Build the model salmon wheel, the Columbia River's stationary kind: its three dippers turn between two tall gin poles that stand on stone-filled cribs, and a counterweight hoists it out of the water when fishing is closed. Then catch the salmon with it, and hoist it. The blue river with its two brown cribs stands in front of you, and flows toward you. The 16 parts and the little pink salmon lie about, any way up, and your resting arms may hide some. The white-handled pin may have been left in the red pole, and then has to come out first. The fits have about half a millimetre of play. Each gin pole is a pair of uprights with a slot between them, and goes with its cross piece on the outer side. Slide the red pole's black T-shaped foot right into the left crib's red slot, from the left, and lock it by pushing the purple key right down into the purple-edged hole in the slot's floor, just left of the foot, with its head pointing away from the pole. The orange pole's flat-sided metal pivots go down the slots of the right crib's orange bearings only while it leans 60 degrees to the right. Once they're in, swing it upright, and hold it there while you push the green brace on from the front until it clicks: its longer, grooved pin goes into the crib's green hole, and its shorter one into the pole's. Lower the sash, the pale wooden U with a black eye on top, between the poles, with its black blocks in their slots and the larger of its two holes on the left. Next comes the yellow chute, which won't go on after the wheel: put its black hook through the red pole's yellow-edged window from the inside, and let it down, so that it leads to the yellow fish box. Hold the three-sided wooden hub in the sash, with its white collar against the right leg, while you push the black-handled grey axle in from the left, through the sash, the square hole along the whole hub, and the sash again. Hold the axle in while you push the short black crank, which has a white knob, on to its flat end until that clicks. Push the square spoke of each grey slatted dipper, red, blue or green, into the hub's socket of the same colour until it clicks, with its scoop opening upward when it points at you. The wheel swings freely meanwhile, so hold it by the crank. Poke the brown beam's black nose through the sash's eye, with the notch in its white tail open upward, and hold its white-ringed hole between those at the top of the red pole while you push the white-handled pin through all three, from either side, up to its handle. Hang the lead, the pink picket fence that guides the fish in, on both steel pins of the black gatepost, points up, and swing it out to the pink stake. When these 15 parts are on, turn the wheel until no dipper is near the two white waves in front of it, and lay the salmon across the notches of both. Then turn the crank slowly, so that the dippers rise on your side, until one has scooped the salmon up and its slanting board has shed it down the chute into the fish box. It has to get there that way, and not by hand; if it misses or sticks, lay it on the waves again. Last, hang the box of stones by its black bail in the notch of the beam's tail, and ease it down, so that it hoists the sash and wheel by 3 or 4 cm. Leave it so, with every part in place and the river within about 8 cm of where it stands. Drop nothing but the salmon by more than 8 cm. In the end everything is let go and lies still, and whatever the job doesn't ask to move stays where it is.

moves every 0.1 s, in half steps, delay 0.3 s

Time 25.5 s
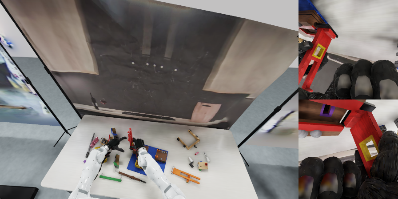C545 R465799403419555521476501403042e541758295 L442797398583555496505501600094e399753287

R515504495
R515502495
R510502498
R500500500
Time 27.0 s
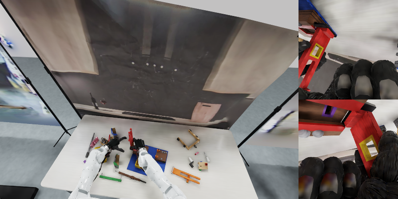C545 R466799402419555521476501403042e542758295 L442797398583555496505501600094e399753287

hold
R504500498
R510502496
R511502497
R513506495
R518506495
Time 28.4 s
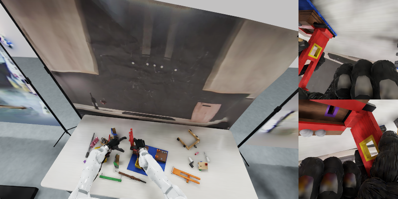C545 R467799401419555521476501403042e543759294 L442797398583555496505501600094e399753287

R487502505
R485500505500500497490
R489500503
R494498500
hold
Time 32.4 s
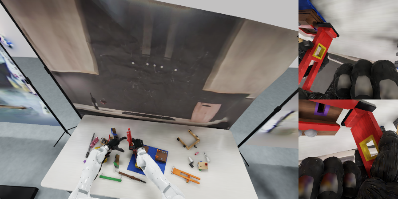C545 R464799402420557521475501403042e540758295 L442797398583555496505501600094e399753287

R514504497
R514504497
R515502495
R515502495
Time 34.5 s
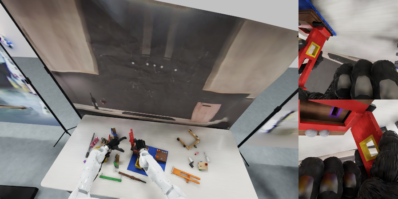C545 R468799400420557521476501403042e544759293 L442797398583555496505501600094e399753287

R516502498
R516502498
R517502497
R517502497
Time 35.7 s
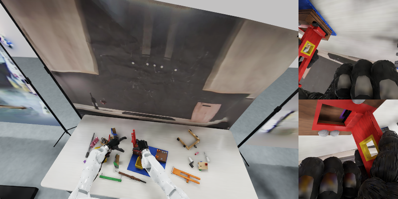C545 R473799399420557521476501403042e548760291 L442797398583555496505501600094e399753287

R500500500
R500500500
hold
hold
hold
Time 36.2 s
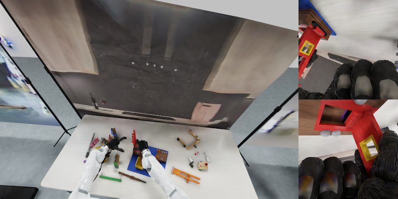C545 R474799399420557521476501403042e549760291 L442797398583555496505501600094e399753287

R507500498
R511500497
R500500500
R500500500
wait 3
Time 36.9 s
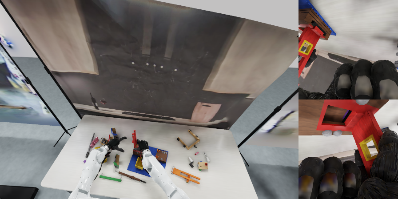C545 R474799398420557521476501403042e549761290 L442797398583555496505501600094e399753287

R507500498
R511500497
R511502497
R500500500
R500500500
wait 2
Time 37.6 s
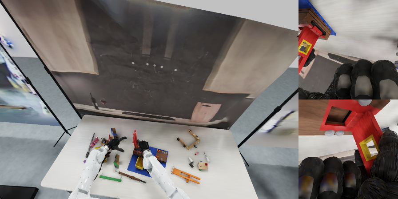C545 R475799398420557521476501403042e550761289 L442797398583555496505501600094e399753287

R504500498
R511500497
R500500500
R500500500
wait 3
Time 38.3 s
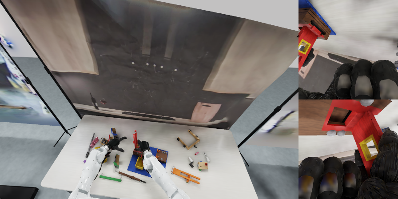C545 R476799397420557521476501403042e551761289 L442797398583555496505501600094e399753287

R504500498
R511500497
R500500500
R500500500
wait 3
R497500500
R494502503
R494502503
R500500500
R500500500
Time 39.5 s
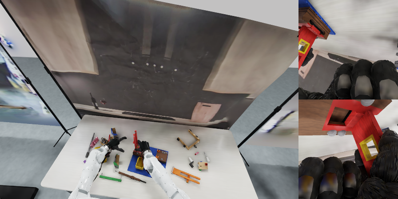C545 R476799397420557521476501403042e551761289 L442797398583555496505501600094e399753287

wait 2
R506500500
R511500497
R514500497
R500500500
R500500500
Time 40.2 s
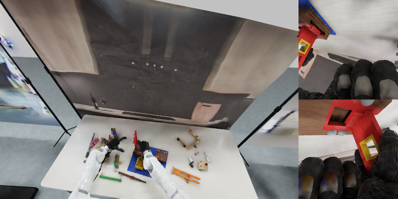C545 R476799397420557521476501403042e551761289 L442797398583555496505501600094e399753287

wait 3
R507500498
R511500497
R500500500
R500500500
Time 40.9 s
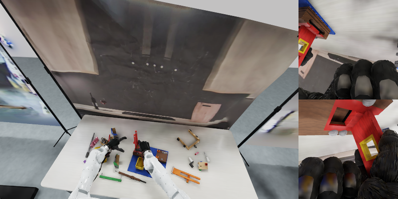C545 R477799396420557521476501403042e552761288 L442797398583555496505501600094e399753287

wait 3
R499500501
R494502503
R496502502
R496500502
R500500500
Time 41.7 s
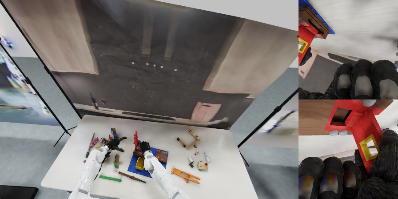C545 R478799396420557521476501403041e552761288 L442797398583555496505501600094e399753287

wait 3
R504500498
R511500497
R500500500
R500500500
hold
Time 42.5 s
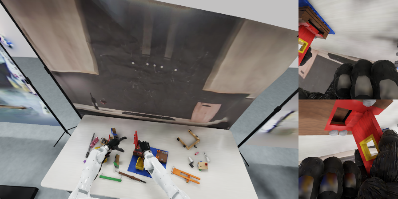C545 R478799396420557521476501403041e552761288 L442797398583555496505501600094e399753287

hold
hold
R499500501
R494498503
R494498503
R496498502
R500500500
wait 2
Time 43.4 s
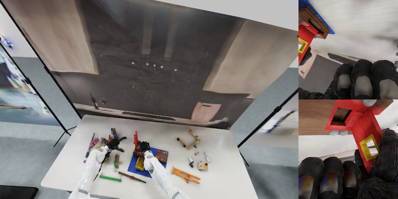C545 R478799396420557521475501403041e552761287 L442797398583555496505501600094e399753287

hold
R506500500
R511500497
R511500497
R500500500
R500500500
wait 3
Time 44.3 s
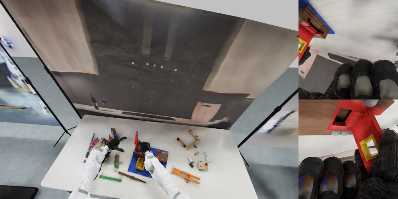C545 R479799395420557521476501403041e553761287 L442797398583555496505501600094e399753287

R507500498
R511500497
R500500500
R500500500
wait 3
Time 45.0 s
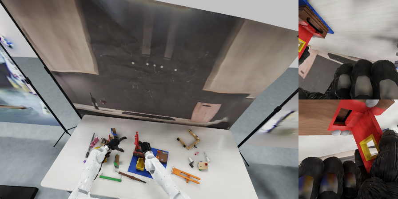C545 R479799395420557521476501403041e554762286 L442797398583555496505501600094e399753287

R506500500
R511500500500496500490
R516500498
R517502500
R514500500
R516500498
R516500498
R516502498
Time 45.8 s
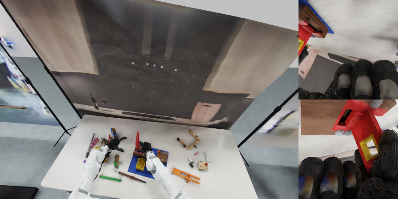C545 R481799394420557519478501403041e556761286 L442797398583555496505501600094e399753287

R516502498
R518500498
R511500500
R506500500
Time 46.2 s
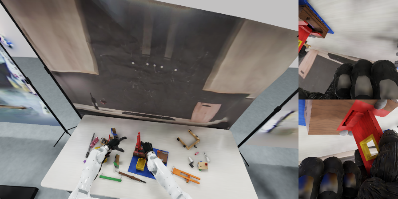C545 R483799394420557519477501403041e557762285 L442797398583555496505501600094e399753287

hold
hold
R501500501500500500522 L473490491503504508460
R501500501500500500522 L446480484507506518460
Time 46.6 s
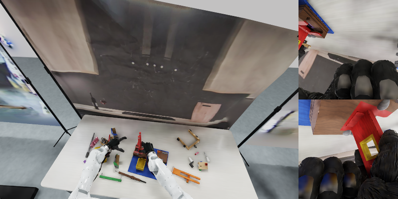C545 R485799393420557519477501403041e559762284 L442797398583555496505501600094e398752287

R501502501500500500518 L432476482509506522463
R514492497 L435476482509506522484
R525484494 L433476480510508524494
R532482492 L436476480510508524500
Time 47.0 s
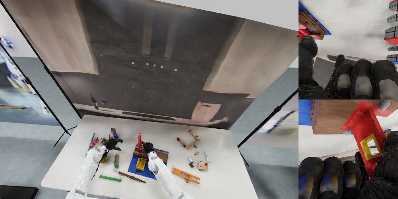C545 R485798394420557519477501403053e559761284 L436795396579562495507498600047e394750285

R534482491 L434478479510506524500
R535480492 L433478477509508525500
R531484494 L442482480508506521500
R518494495 L442482480509506522500
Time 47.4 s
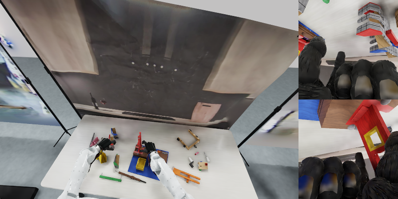C545 R490795393420556519478501403054e563761282 L423790393567574496513493599034e386744281

R506502497 L439484474510508527500
R500504497 L450486480509506522500
L451490478508508524500
L443490473511510529500
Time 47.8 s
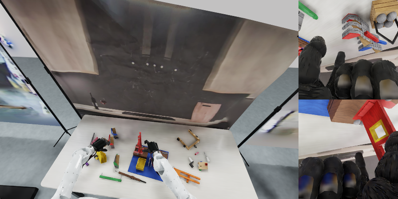C545 R494792392420556520477502403054e566761281 L410787389554584499519489598034e380738276

R501504499 L457492481508506521500
R501504499 L460496478508506521500
L453496474510508527500
L444496469512510534500
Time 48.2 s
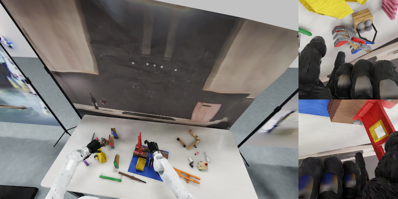C545 R494792392420556520477502403054e567761281 L400784385538592503527486595034e374731271

L450500466512510534500
L455506463512510534500
L458510463512510534500
L465516464511510532500
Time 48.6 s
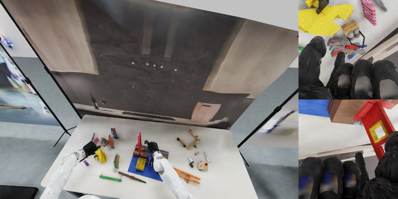C545 R494792392420557519477501403054e567761281 L390783380519598509535484592034e370724266

L470520465511510532500
L477528464511510532500
L481534462512510531500
L486544462512510531500
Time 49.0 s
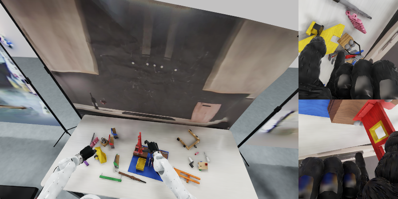C545 R494792391420557519477501403054e567761280 L381785374495598518545486588034e368718259

L488550463512508531500
L496556463509508528500
L501554467508508524500
L501546473505506518500
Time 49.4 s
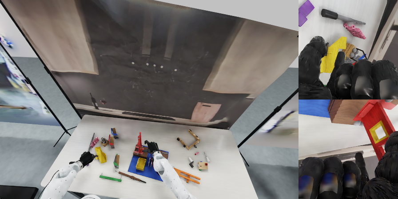C545 R494792391420557519477501403054e567761280 L377790369476593528554489584034e369718254

L498528484502502510500
L498518490503502508500
L497518492504502510500
L498524487503502508500
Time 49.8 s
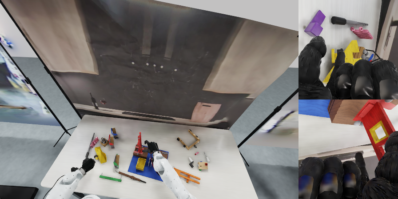C545 R494792391420557519477501403054e567761280 L376800363461585536560494580034e370719251

L498518490503502508500
L497514492504502507500
L498514493503500506500
L498516493502500507500
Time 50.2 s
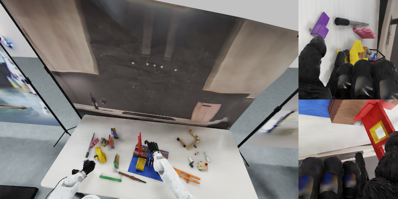C545 R494792391420557519477501403054e567761280 L376803361456581539562496578034e371720251

L500514494503502506500
L498510496
L500504497
L500500500
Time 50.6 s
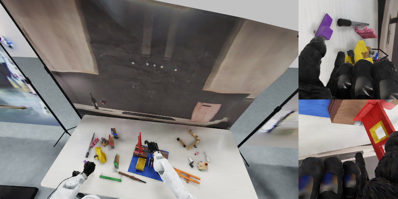C545 R494792391420557519477501403054e567761280 L375806360452578541563498577034e371721251

hold
L492514509
L482524516501500501500
L482524516
L486518514
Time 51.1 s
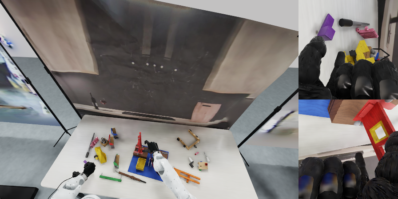C545 R494792391420557519477501403054e567761280 L375807360452577542564498577034e372722251

L489516512
L490514510
L492514509
L493510507
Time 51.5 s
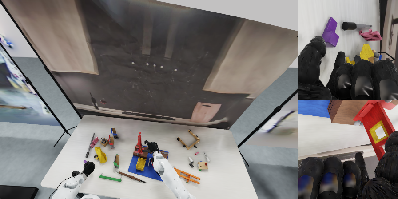C545 R494792391420557519477501403054e567761280 L372811362452577542564498577034e373726253

L494510506
L494510506
L494512506
L496506504
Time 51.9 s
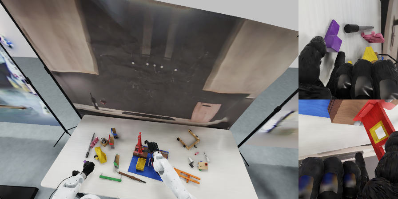C545 R494792391420557519477501403054e567761280 L370814364452577542563498577034e374729255

hold
hold
hold
L501500501500498500466
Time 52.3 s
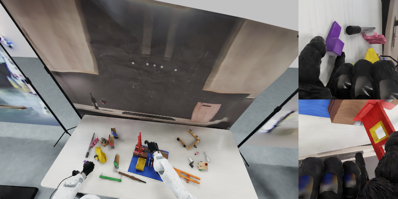C545 R494792391420557519477501403054e567761280 L369815364452577542563498577034e375730256

L501502501500498500466
L503502500500500500489
L503500500500500500489
L500500500500500500489
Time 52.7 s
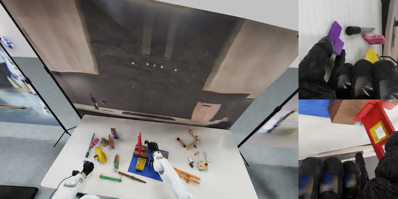C545 R494792391420557519477501403054e567761280 L369815365451577542563498578017e375730256

L500492500
L501484499
L500466500
L500456500
L500446500
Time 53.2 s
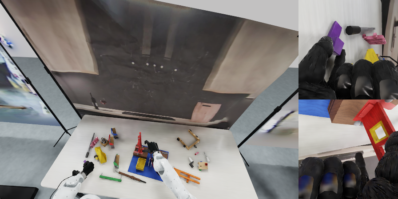C545 R494792391420557519477501403054e567761280 L369815365451577542563498578017e374730256

L501444499
L501466499
L501490499
hold
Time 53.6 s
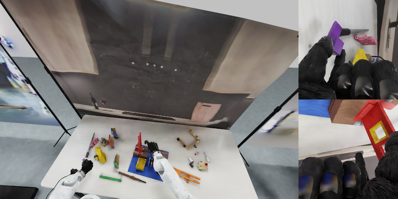C545 R494792391420557519477501403054e567761280 L369806365451577542562497578017e371724254

hold
hold
L536472509493498487490
L570442520485494475490
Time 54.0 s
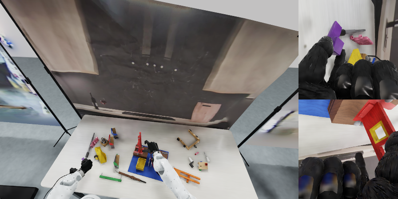C545 R494792391420557519477501403054e567761280 L369803365451577542563498578017e370720254

L588420532485494469490
L588422532485494469490
L587430531485496469490
L587434533487496471490
L579448534488494472490
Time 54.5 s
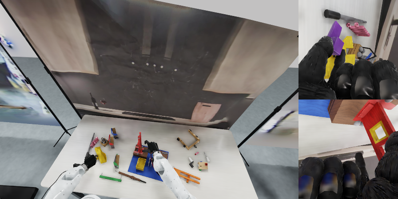C545 R494792391420557519477501403054e567761280 L382794368464589530558496582017e369717255

L573460531488494475490
L556472523493496482490
L557476524493498482490
L566484524488496475490
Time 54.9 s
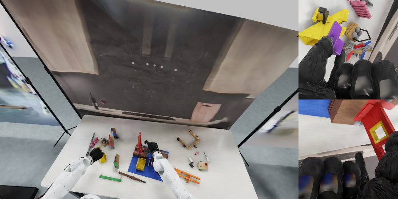C545 R494792391420557519477501403054e567761280 L398784373484597517552494585017e368718260

L554484524491496480490
L554486524491494480490
L564492525488494475490
L556492523492496479490
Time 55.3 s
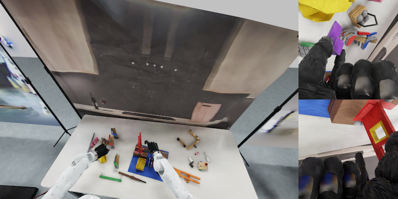C545 R494792391420557519477501403054e567761280 L410780376498600509549493587017e370723267

L554494524492494479490
L563500524487494476490
L556500520490496479490
L556500523491494478490
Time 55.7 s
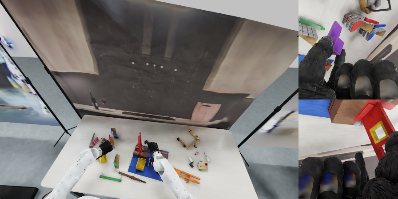C545 R494792391420557519477501403054e567761280 L421779380512599501544493590017e374731273

L563506524487494476490
L556506520490496479490
L556506520491494480490
L563514521487492476490
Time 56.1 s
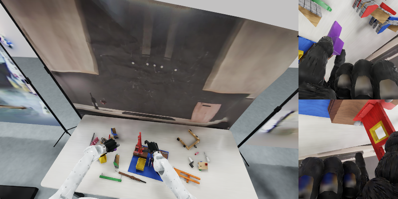C545 R494792391420557519477501403054e567761280 L433780384528596493539495592017e380738279

L557512519488496478490
L554514521490496479490
L560518521488494478490
L558518517490494479490
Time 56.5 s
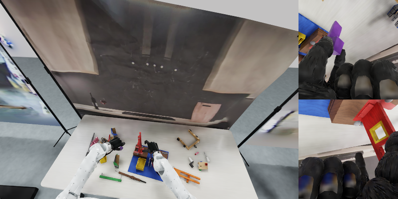C545 R494792391420557519477501403054e567761280 L444782387543589487535497594017e387745285

L556520520490494479490
L557522521488494478490
L556522517487494479490
L533512512493496487490
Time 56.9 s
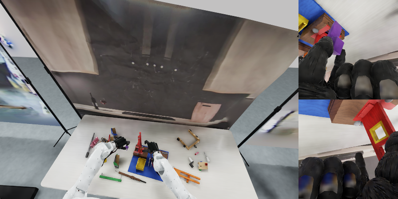C545 R494792391420557519477501403054e567761280 L455786391556581482531500595017e395749289

L526508511496498490490
L526508511496498490490
L530510509494498489490
L524508507496498490490
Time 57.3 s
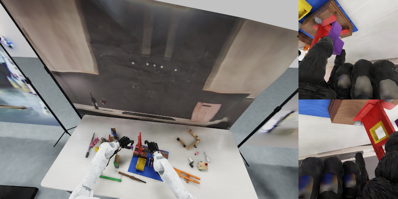C545 R494792391420557519477501403054e567761280 L464789393565573479529503596017e402752293

L520508505496498493490
L517506505497498494490
L517504505497498494490
L514504505497498494490
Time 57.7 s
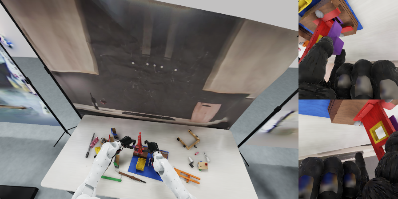C545 R494792391420557519477501403054e567761280 L468791395570568477527504596017e405753295

L514506505497500494490
L511504505
L507500504
L504498501
